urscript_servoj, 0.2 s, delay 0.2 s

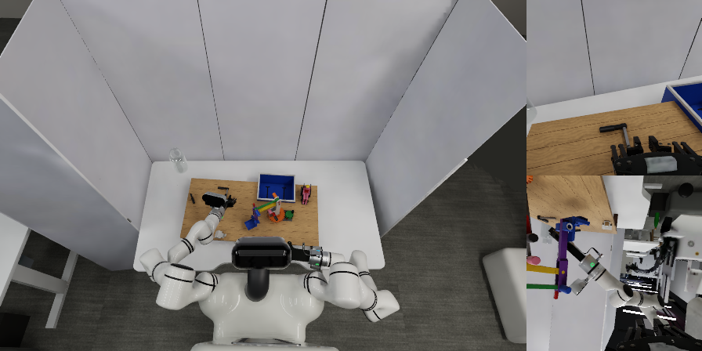R joints -12 97 -113 -75 -44 -83 227, 167 -55 305, 13 99 6, -98 14 -14, 20. L joints -21 -102 132 84 10 -35 -60, 474 154 146, 77 -19 -60, -23 -97 1, 18. Camera -162 13 1510, 48 -2 -87, -1 -100 2
servoj([-0.2153, 1.6970, -1.9765, -1.3118, -0.7700, -1.4531, 3.9650]) # right
rq_move(170) # right
servoj([-0.3713, -1.7769, 2.3022, 1.4695, 0.1753, -0.6126, -1.0555]) # left
rq_move(181) # left

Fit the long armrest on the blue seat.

rq_move(173) # right
servoj([-0.3713, -1.8531, 2.2547, 1.3850, 0.2486, -0.6108, -1.0904]) # left
